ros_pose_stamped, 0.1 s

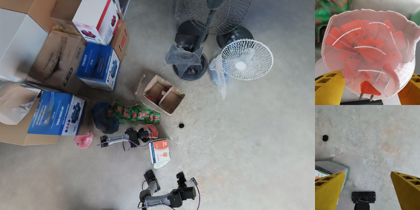R 275 -271 308, 48 0 -88, -1 -100 0, 93. L 138 189 43, 39 -12 -91, 9 -98 17, 87. Camera 224 114 1452, 11 21 -97, 89 -45 0
right_pose: {position: {x: 0.2745, y: -0.2708, z: 0.3076}, orientation: {x: 0.969, y: -0.003, z: 0.247, w: 0.002}}
right_gripper: {position: 0.0930}
left_pose: {position: {x: 0.1380, y: 0.1886, z: 0.0429}, orientation: {x: 0.976, y: 0.062, z: 0.197, w: 0.075}}
left_gripper: {position: 0.0870}

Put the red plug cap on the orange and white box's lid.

right_pose: {position: {x: 0.2745, y: -0.2708, z: 0.3076}, orientation: {x: 0.969, y: -0.002, z: 0.247, w: 0.002}}
left_pose: {position: {x: 0.1389, y: 0.1886, z: 0.0542}, orientation: {x: 0.976, y: 0.062, z: 0.197, w: 0.076}}
left_gripper: {position: 0.0874}
